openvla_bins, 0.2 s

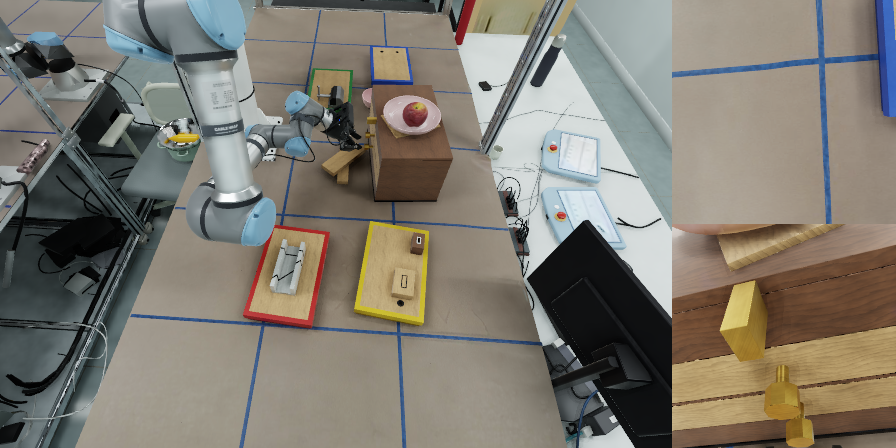R 83 -308 1299, 69 25 69, 1 94 -35, 42. L 137 -1159 1755, -6 48 87, -13 86 -49, 88. Camera 1006, 1 -57 -82

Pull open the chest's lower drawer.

131 129 131 128 128 128 122 128 128 128 128 128 128 254
